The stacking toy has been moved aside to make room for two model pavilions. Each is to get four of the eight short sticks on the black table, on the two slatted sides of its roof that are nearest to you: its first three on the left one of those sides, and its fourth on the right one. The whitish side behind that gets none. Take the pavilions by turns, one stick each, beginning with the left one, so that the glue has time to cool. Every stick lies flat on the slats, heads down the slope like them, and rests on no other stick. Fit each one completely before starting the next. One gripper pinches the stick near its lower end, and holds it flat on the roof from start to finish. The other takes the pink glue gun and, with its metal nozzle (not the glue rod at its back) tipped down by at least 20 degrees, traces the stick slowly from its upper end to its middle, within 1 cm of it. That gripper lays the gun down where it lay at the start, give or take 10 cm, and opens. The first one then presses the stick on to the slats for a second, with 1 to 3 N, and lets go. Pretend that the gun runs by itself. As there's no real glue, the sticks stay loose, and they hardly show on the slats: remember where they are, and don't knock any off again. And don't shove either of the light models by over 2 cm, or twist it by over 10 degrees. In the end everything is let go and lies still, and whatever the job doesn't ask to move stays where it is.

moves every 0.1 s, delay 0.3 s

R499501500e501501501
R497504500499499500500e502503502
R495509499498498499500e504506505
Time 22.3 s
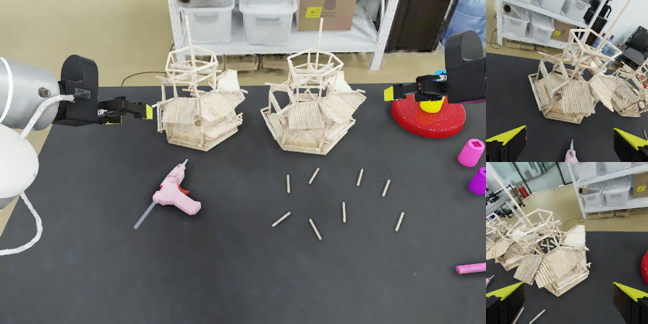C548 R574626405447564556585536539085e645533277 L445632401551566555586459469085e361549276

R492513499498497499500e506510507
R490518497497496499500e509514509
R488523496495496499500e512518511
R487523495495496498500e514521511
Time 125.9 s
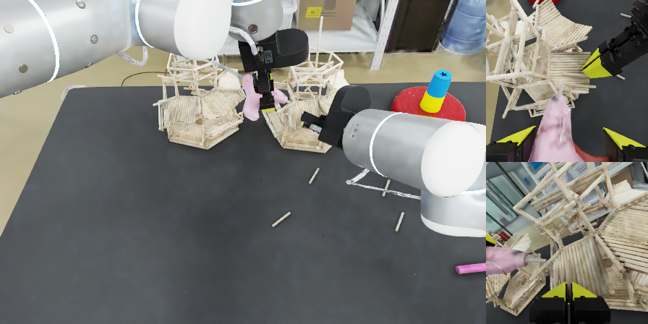C548 R530646409461551576584554507003e663607301 L511631413515597519504519402065e423546306

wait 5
L501502501
L503504501
L505506501
R501501501 L507508500
L507508500
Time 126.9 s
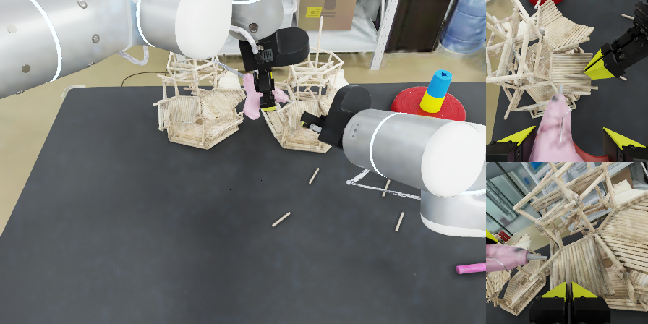C548 R530646409461551576584554507003e663607301 L511631413515597519504519402065e424546306

L506507501
L503504501
L501502501
L501500499
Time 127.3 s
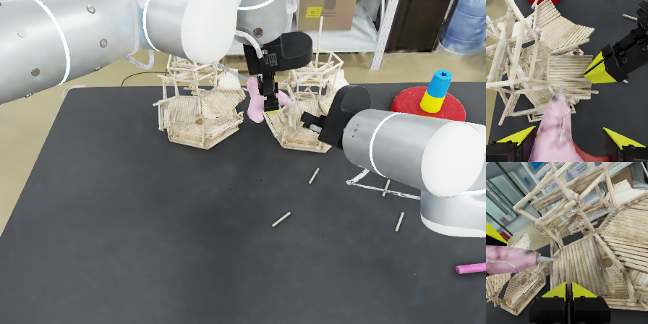C548 R530646409461551576584554507003e663607301 L513633413515597519504519402065e425548307

L501501498
L501501497
L500501496
L500500496
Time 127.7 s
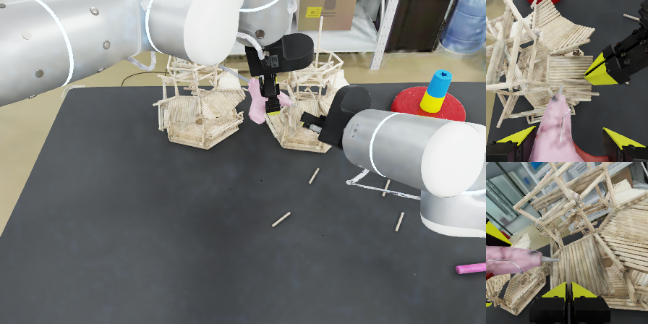C548 R530646409461551576584554507003e663607301 L514634414516597519504519402065e425548307

L500500496
L500500496
L500500496
L500500496
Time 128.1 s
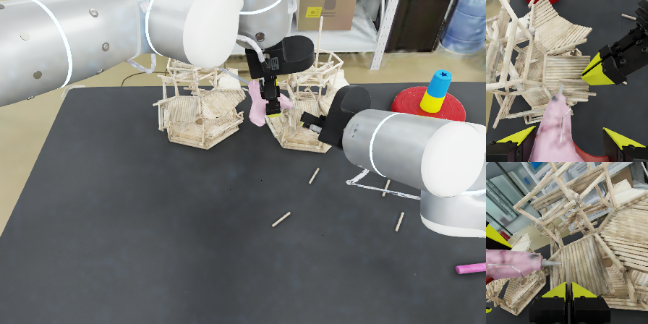C548 R530646409461551576584554507003e663607301 L514635412516597519504518402065e425548307

L500500496
Re501507499 L500500496
Re501507499 L500500496
L500500496
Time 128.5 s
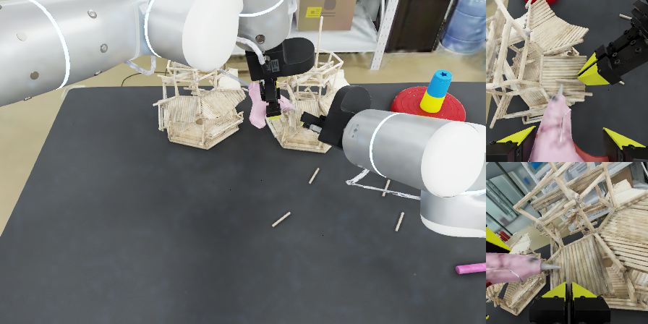C548 R530646409461551576584554507003e663607301 L514635411516597519504518402065e424547307

L499500496
L499501496
L499501497
L500501496
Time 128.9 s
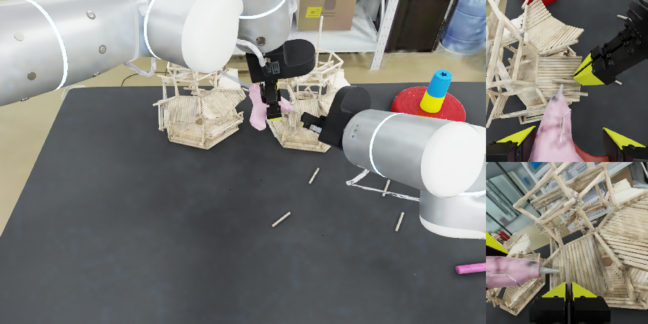C548 R530646409461552576584554507003e663608301 L514635410516597519504518402065e424547306

L500500496
L500500496
L499500497
L499500496
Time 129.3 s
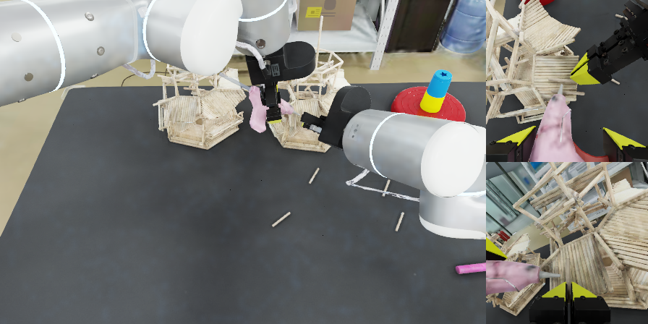C548 R530646409461552576584554507003e663609301 L514635409516597519504518402065e423546306

L499500496
L500500497
hold
L496495504
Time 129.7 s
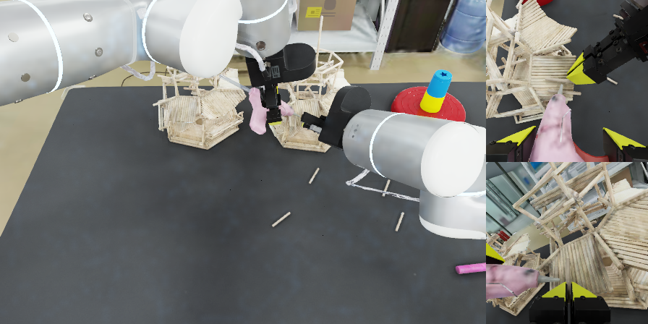C548 R530646409461552576584554507003e663609301 L514635407516597519504518402065e423545305

L492489508
L483485499502495498490
L477482489503491495490
L468495481502489493490
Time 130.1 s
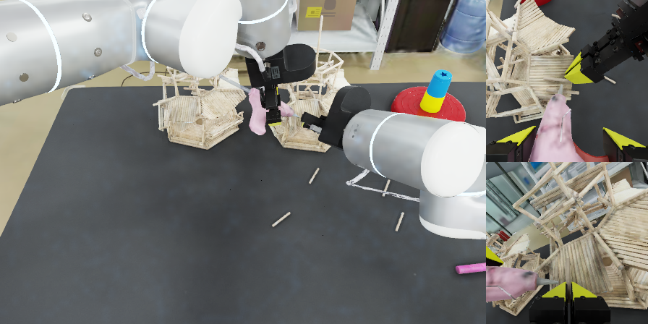C548 R530646409461552576584554507003e663609301 L513635407515597519504518402065e422544304

L465508480502488493490
L470515483500491496490
L470519484500491495490
L470517487502488493490
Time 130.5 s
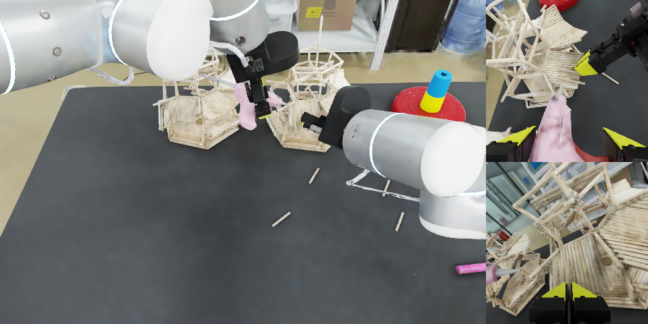C548 R530646409461552576584554507003e663609301 L506629405521594526519522404065e413540299

L470518487501491495490
L468520487500491495490
L468518487501488493490
L472517487501490495490
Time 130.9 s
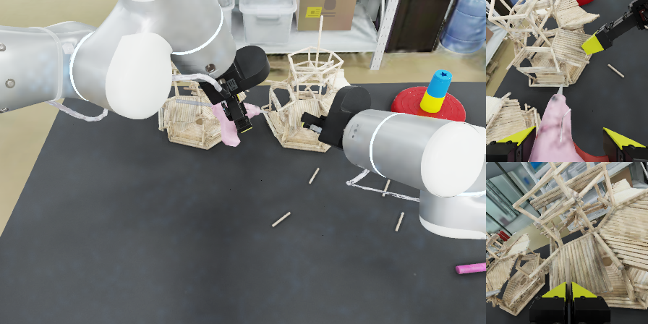C548 R530646409461552576584554507003e663609301 L495634401525591532535522409065e403538295

L470519487500490495490
Re500505499 L469518487501488493490
Re500506499 L471517488501490495490
L469520487501490495490
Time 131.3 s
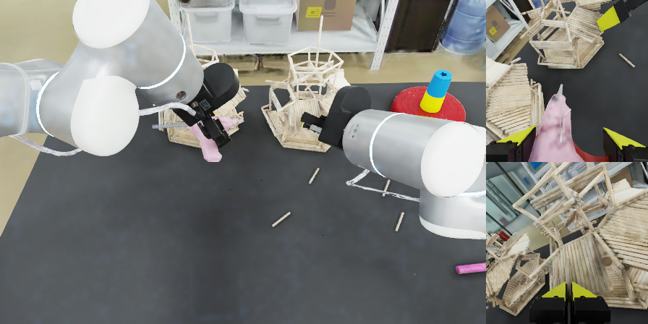C548 R530646409461552576584554507003e663609301 L485639397528588538550521416065e395537291

L469518487502488493490
L472519487500491495490
L470521487500491496490
L469517488502488493490
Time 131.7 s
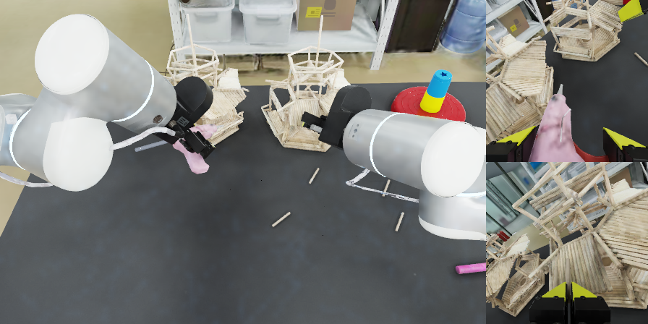C548 R530646410461552576584554506003e663610300 L475644394530583546564518426065e390537289

L472518488500490495490
L470522488500490495490
L470520490502488493490
L474523488500490496490
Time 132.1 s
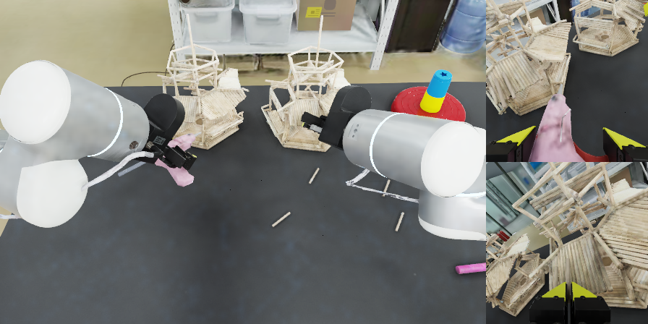C548 R530646409461552576584554506003e663610300 L465649391530579553576514436065e387538287

L476528489499491497490
L482525493501491495490
L482528492500492496490
L487523492499495499490
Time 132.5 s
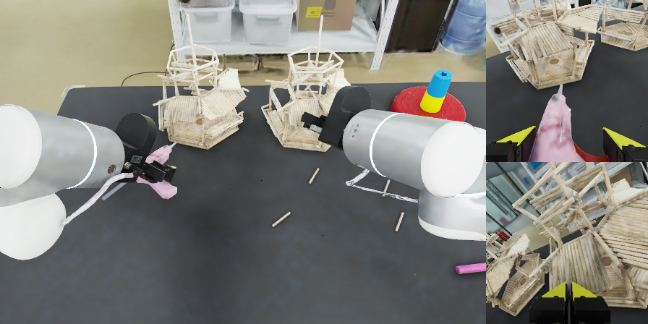C548 R530646409461552576584554506003e663610300 L454655388528575560586508450065e387539288

L491519495499496499490
L494516497500496498490
L495516497500497498490
L495515498500497499490
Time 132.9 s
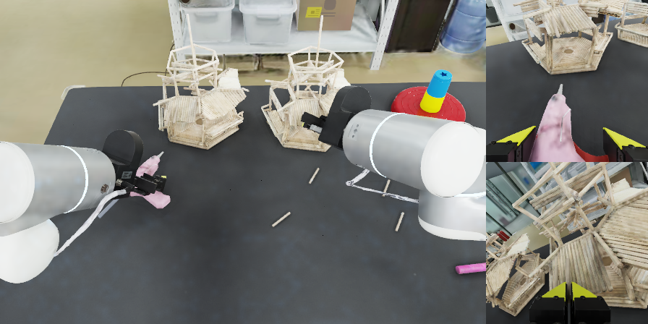C548 R530646409461552576584554506003e663610300 L449662387526572564591503459065e391541293

L495511499
L496510498500498500490
L498505500
L499507499e501504504
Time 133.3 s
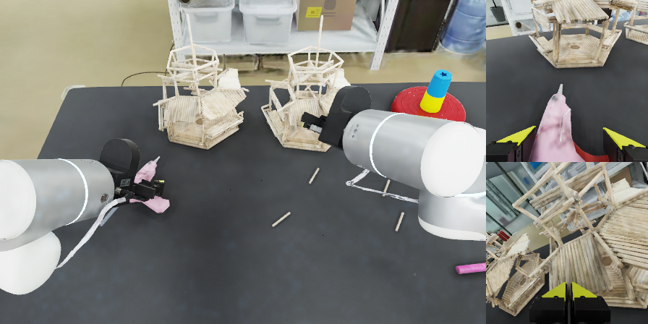C548 R530646409461552576584554506003e663610300 L447666387525571566593501463065e394544297

L500506499
L501508497
L502507497
L502504498499500499521
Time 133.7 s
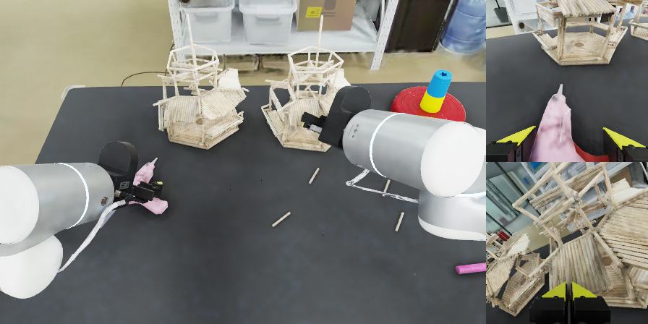C548 R530646409461552576584554506003e663610300 L446668387524570567594501465065e396545299

L501502499500500499521
L500501500500500500518e503499501
Le504498500
hold
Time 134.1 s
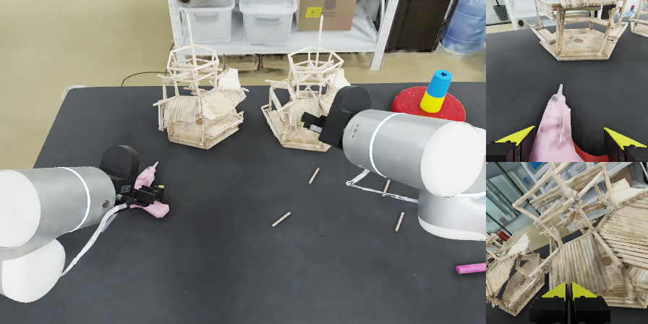C548 R530646409461552576584554506003e663610300 L446669386525571566594500465075e396546300

hold
L501501499
hold
hold
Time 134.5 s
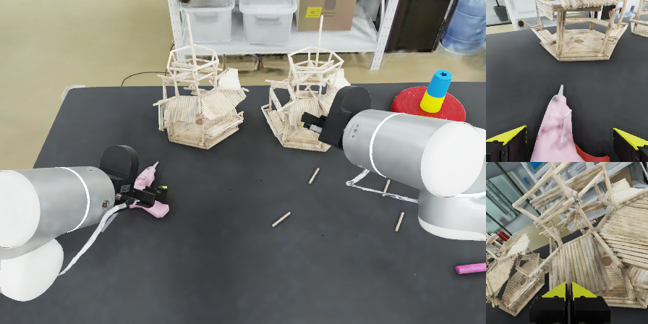C548 R530646409461552576584554506003e663610300 L446669387525571566594501465085e396546300

hold
hold
hold
hold
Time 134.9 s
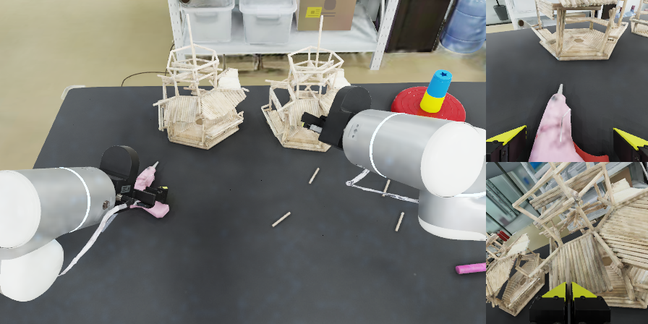C548 R530646409461552576584554506003e663610300 L446670386525571566594500465085e397546300

R500500500499499500500
hold
R500500500497498500500
R500500499496498500500
R500499500497498499500
R499500499497497499500
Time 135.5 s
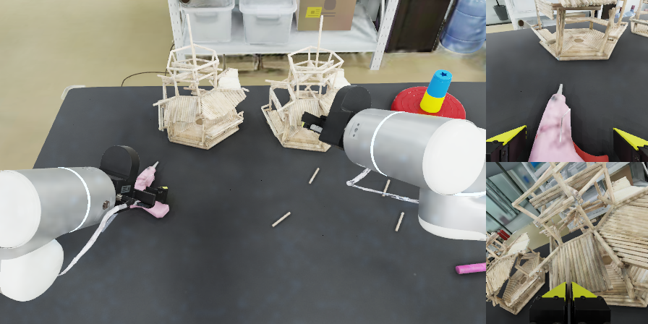C548 R530647409460553575584554506003e663610300 L446670386525571566594500465085e397546300

R499500499496497500500
R500499499496497500500
R500499499497497499500
R500499500497498499500
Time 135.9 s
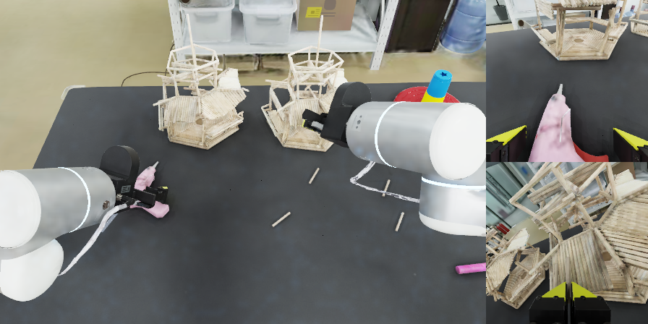C548 R530647409458557571584554506003e663607301 L446670386525571566594500465085e397546300

R499500499496498499500
R499499499496497500500
R499499499497497500500
R500500500497497499500
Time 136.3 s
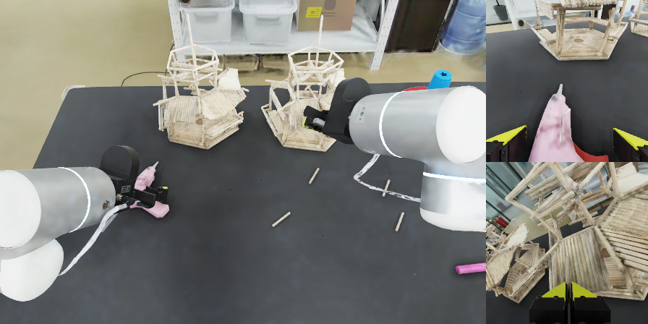C548 R530647409456561566584554506003e662604301 L446670386525571566594500465085e397546300

R500499499496497499500
R500499499496498500500
R500499499497498500500
R499499499497497500500
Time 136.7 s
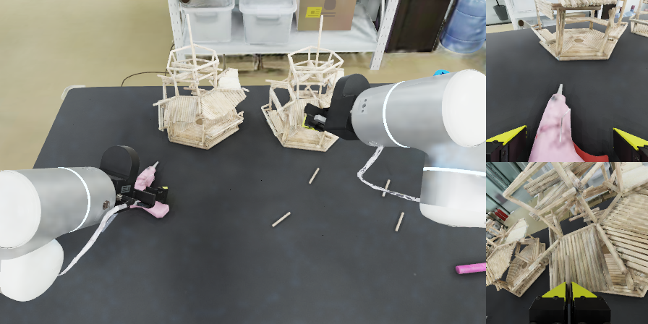C548 R530647409454564561584554506003e662601302 L446670386525571566594500465085e397546300

R499499499496497500500
R499499499496497500500
hold
hold
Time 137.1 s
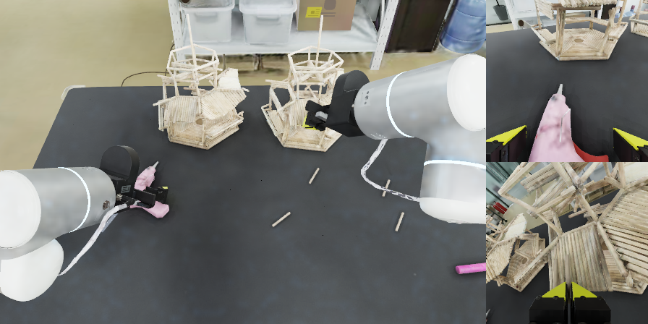C548 R530647409452567556584554506003e661598302 L446670386525571566594500465085e397546300

hold
hold
hold
hold
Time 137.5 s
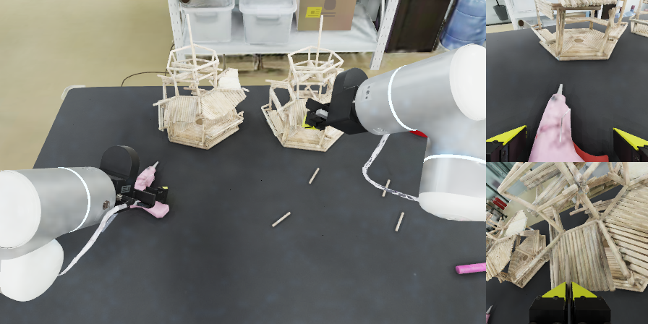C548 R530647409451569554584554506003e661596302 L446670386525571566594500465085e397546300

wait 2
R500499500500500500514
R499499500500500500507
hold
R499500500
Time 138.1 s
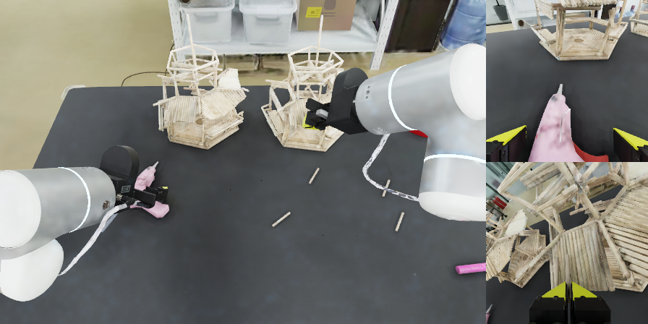C548 R530647409451569554584554506005e661596302 L446670386525571566594500465085e397546300

R502495495
R506490490
R510491478501501499513
R513495469501503498513
